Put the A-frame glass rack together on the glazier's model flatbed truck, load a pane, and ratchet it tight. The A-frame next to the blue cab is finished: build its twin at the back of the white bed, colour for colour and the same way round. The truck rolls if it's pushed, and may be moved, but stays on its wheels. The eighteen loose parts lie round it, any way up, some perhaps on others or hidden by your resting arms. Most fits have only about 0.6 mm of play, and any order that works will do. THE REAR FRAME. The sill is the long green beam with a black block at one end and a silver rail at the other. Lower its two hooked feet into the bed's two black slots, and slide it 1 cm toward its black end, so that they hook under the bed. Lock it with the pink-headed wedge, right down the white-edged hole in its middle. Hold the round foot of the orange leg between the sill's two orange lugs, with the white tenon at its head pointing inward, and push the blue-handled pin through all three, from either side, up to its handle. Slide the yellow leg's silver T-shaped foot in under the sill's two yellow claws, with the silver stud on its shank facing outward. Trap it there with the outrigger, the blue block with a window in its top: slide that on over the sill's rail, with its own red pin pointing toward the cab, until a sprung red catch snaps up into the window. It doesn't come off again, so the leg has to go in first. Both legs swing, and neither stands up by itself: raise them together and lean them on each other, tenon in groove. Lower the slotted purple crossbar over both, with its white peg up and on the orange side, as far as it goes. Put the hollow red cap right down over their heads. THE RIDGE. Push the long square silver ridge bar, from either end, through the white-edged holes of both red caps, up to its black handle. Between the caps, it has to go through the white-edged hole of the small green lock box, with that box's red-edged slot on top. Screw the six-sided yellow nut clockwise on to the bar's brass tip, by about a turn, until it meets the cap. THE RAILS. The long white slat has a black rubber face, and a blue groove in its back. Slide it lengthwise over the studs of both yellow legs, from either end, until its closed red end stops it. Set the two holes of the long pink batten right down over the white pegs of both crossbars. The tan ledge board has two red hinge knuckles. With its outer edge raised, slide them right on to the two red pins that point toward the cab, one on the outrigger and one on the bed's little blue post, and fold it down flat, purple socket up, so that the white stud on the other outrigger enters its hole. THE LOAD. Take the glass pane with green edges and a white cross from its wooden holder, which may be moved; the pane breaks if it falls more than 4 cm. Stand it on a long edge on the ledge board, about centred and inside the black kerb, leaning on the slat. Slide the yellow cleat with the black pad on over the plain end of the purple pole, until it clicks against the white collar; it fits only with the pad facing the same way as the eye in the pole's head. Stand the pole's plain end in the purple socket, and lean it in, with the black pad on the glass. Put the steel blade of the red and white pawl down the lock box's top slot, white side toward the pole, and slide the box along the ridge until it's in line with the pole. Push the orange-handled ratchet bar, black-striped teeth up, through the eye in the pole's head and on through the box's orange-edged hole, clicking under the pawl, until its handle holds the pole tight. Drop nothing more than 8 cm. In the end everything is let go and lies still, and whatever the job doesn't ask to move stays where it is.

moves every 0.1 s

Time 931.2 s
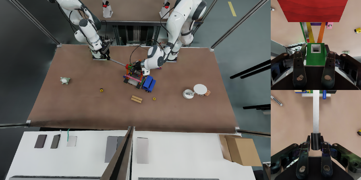C572 R426698404524597490457501410024e336606501 L489697374440574530456501410040e598604443

R500501498
R500501498
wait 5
L499500501
L498500501
L497500502
L496500502
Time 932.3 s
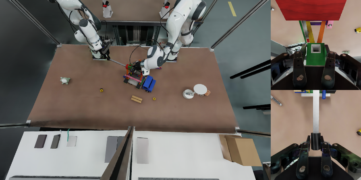C572 R426699404523597490457501410024e336605500 L489697374440574530456501410040e597604442

L495500502
L495500502
L495500501
L495500502
L494500502
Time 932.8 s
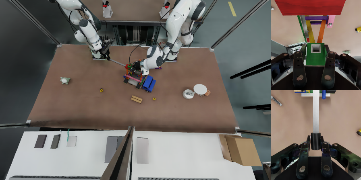C572 R426698404523597490457501410024e336605500 L488697374440574530455500411040e597604443

L493500502
L492500503
L492500504
L491500504
L489500505
L488500505
L487500506
L486500506
L485500507
L486500506
L488500506
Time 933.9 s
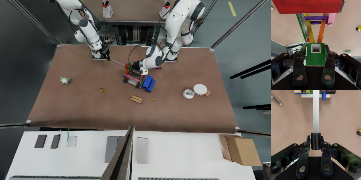C572 R426699404523597490457501410024e336605500 L486697375440574530455500411040e596605442

L490500505
L490500505
L490500505
L490500505
L490500505
L490500505
L490500505
L490500504
R501499500504500497490 L490500504
R501498500508500496490 L490500504
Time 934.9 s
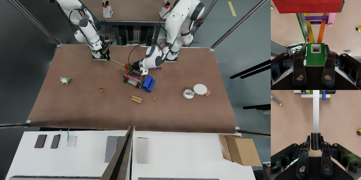C572 R425699404523597490457501410024e336605500 L486697375440574530455500411040e596605442

R501498500508500496490 L491500505
R503498501507500496490 L491500505
R505496501502500499490 L493500504
R506495501497500501490 L494500503
R507495500493500503490 L495500503
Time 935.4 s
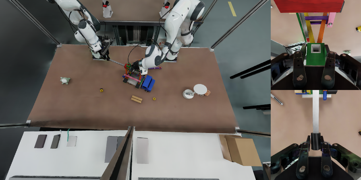C572 R425699403524597492458503409024e336605499 L485697375440574530455500410040e595605443

R506495500490501504490 L495500503
R503496501492501504490 L495500502
R501496501494501502490 L495500502
R502495501500501498490 L495500502
R502495501504501495490 L496500502
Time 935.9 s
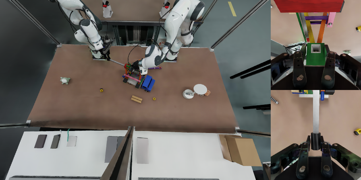C572 R426700403520597486458496409024e337605501 L485697376440574530455500410040e595605443

R502495501508501494490 L496500502
R503495502512501492490 L496500502
R504494502511501493490 L496500502
R505493501508500495490 L498500501
R506492500502500498490
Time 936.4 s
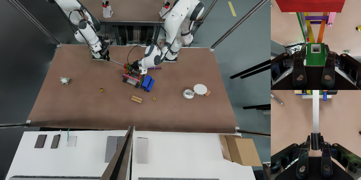C572 R425700404524597493458504410024e336605499 L484697376440574530456501410040e595605443

R507492499497500501490
R507492499493500503490
R507492499489501504490
R507492499491501503490
R507492500493501500490
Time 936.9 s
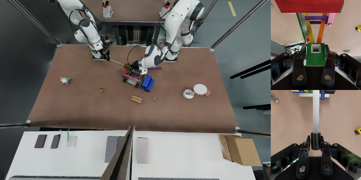C572 R425700403519597488458497409024e337605500 L484697376440574530456500410040e595605443

R507492500499501496490
R507491500503501494490
R507491500504501494490
R507491500503501494490
R508491500503501495490
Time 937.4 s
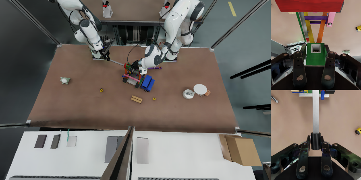C572 R425700403520597488458498409024e337605500 L484697376440574530456500410040e595605443

R508491500502501495490
R508491501502501495490
R508491501502501495490
R508491500502500496490
R507491500501500496490
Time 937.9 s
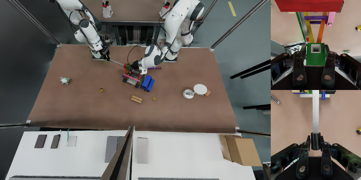C572 R425700404521597489457499410024e337605500 L484697376440574530456500410040e595605443

R507491499501500497490
R507491499
R507491499
R506491499 L500501502
R505492499
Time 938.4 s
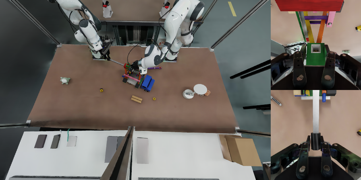C572 R426699403523597490457501410024e337605499 L483697376440574529456500410040e595605443

R502496499
hold
R498501501
R498502501
R498502502
R498502502
R498502502
R498502502
R498502502
R498502501
R498502501
R498502501
R498502501
R499502501
R499502501
R499502501
R499502501 L501501500
R499502501 L500501501
R501501500502500498490 L499501500
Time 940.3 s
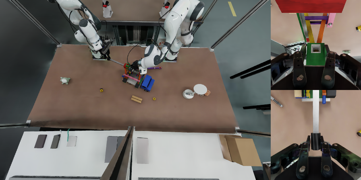C572 R427698403524597490457501410024e336605499 L483697376440574530456501410040e595605443

R503501499504500496490 L499501499
R504501498504500496490 L499500499
R506500497503500497490 L499500498
R508500496499500500490 L500499497
R509499495495500502490 L500499498
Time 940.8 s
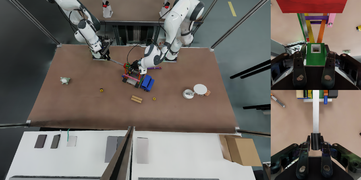C572 R426698403526596493457505410024e336605498 L483697377440574530456501410040e595605443

R510499495493500503490 L501499499
R511499494490500504490
R512499493491501504490 L501500499
R512500493492501503490 L501501499
R510501493496501500490
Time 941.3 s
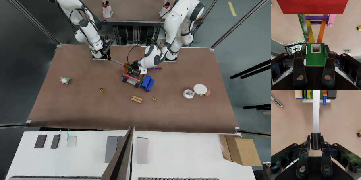C572 R428698403524597490457501410024e337604499 L483697377440574530456501410040e595605443

R510501492500500499490 L500501499
R511501492503500497490 L499501498
R513500491505500496490 L499501498
R514499492504500496490 L499500498
R515498492503500497490 L499499498
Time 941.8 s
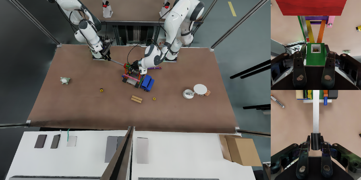C572 R428699402526596494458505410024e338603496 L483697376440574530457501410040e595605443

R516498493498501499490 L499499499
R517497493495501501490 L499499501
R518497493492501502490 L499499502
R518497491489501503490 L499500502
R518497490489500502490
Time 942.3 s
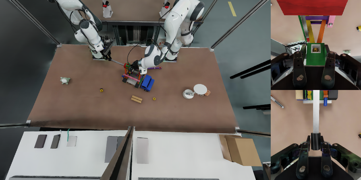C572 R430699402524597491458502409024e339602496 L483697376440574530456501410040e595605442

R516497490491501502490 L499501500
R515497490496500499490 L499502500
R516497490499500497490 L498502500
R517497490502500496490 L498501499
R519496490504500495490 L497501499
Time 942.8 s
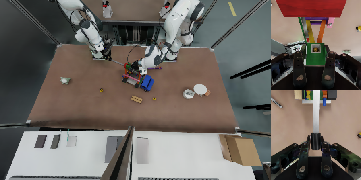C572 R430699402523597492457502410024e340602495 L484697376439574530457501410040e595605442

R520496490504500495490 L497500499
R521496490502500496490 L497500500
R522496490497501498490 L497500501
R523495490494501499490 L497500503
R524494490491501500490 L497501503
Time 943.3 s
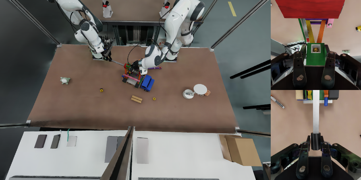C572 R430700401524597495458506410024e341601493 L484697376439574530457501410040e595605442

R525494489488501501490 L497501503
R500500500500500500490 L500500500500500500490
R500500500500500500490
R497500500 L502500497
L503500495
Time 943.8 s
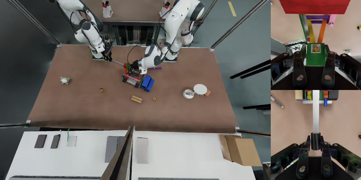C572 R431700401523597493458504409024e341601493 L483697377439573531456502410040e595605442

L503500495
L503500495
R500498500 L503501495
R500496500499502500490 L503501494498499499490
R500495500498502501490 L503501494
R500494500497502501490 L503502493497499499490
R502494499499502500490 L503502494
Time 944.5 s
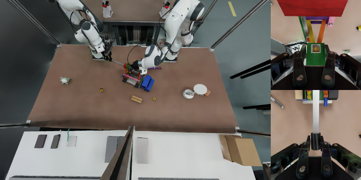C572 R431700401523597494457504410024e341601493 L483697376439573531457502410040e595605442

R503494499500501500490 L502501496
R504494498 L502501497
R506495497 L502501497
R508496496498501500490 L502501497
R509496496496501501490 L502501497
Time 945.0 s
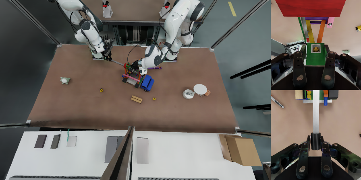C572 R431699401523597495457505410024e341601493 L483697376439573530457501410040e595605442

R510496495494501501490 L502501498
R511496495493501502490 L502501498
R512497493493500502490 L502502498
R512497493493500502490 L501501499
R512497492496499500490
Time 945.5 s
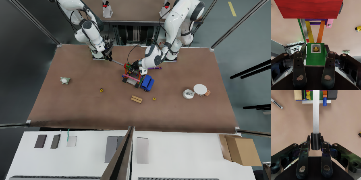C572 R432699401521597493456503410024e342601493 L484697375440574529457501410040e595605442

R513497492498499499490
R514497491499499498490
R516497491501499498490
R516498491
R517498490
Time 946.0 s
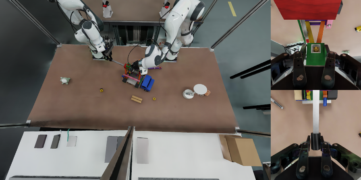C572 R432699401521598494456504411024e342600492 L484697375440574529457500410040e596605442

R518499490498499498490 L499502501
R520498490496499499490 L499502501
R519497490496499498490 L499502501
R519497490496499498490 L499502501
R519497490496499498490 L499502501
R519497490496499498490 L499502501
R519497490496499498490 L499502501
R519497490496499498490 L498502501
R519497490496499498490 L499502501
R519497490496499498490 L499502501
R519497490496499498490 L498502501
R519497490496499498490 L498502501
R519497490496499498490 L498502501
R519497490496499498490 L498502501
R519497490496499498490 L500501500
R519497490496499498490 L501500499
R519497490496499498490 L503500498
R519497490496499498490 L504499497
R519496490497499497490 L504499498
R519495490499499497490 L504499498
R519495490499499497490 L504499498
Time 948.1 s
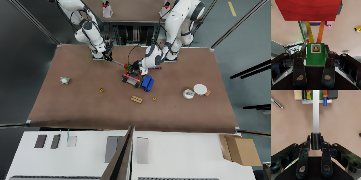C572 R432699401520598495456504410024e343600491 L485697375440574529457500410040e596605443

R519495491499499497490 L503499498
R519495491497499497490 L502499499
R519495491495499498490 L502499499
R519495491494499498490
R519495491492499499490
R519495490492499499490
R519496490492499499490
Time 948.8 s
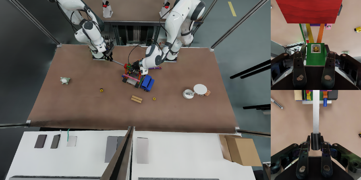C572 R433699401520598494456504410024e344600490 L486697375440575529457500410040e596605443

R518496490494499498490
R518496490496499497490
R517496490496499497490
R517496490496499497490
R517496490496499497490
R517496490496499497490
R517496490496499497490
R517496490496499498490
R517496490496499498490
R517496490497499498490 L498499500
R517496491497499498490 L498499500
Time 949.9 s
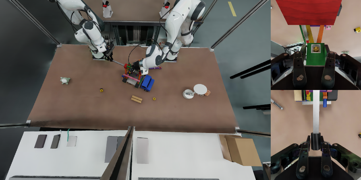C572 R434699400520598494456503410024e344599490 L486697374440575529457500410040e596605443

R516496491497499498490 L498499501
R516496491496499498490 L498499501
R516496491496499497490 L498499500
R515496492496499497490 L498499501
R513496493497499498490 L499499499
R510497494497499499490 L501499498
R508497495 L501499497
R505497496498499500490 L501499497
R503498498 L501499497
R501498499498499501490 L501499497
R501498499 L501499497
R501498499 L501499497
R501498499 L501499497500500500516
R501498499 L501499497500500500516
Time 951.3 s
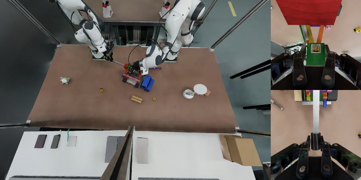C572 R434699400520598494456503410024e344599490 L486697374440575529457500410040e596605443

R501498498 L501499497500500500516
R501498498 L501499498500500500512
R499498497
R498499497
R498500497
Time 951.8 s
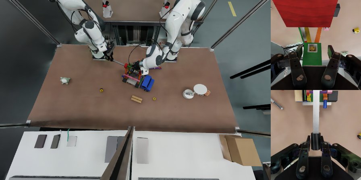C572 R435698400519598493457502410024e344599490 L486697373440575528458500409056e596605443

R498500498
R498500498
R499500498
hold
hold
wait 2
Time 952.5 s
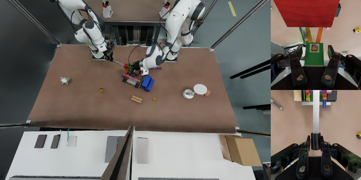C572 R434698400519598492457501410024e345599490 L486697374440575528457500410056e596605443

hold
hold
hold
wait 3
L507492496
L514484493
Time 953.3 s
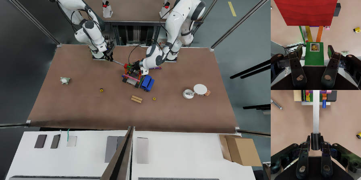C572 R434698400519598492457501410024e345599490 L487696373440575529457500410056e597604442

L525477488499500498500
L535472486498499497500
L536472488499499497500
L539475488498498495506
L542480489498499494506
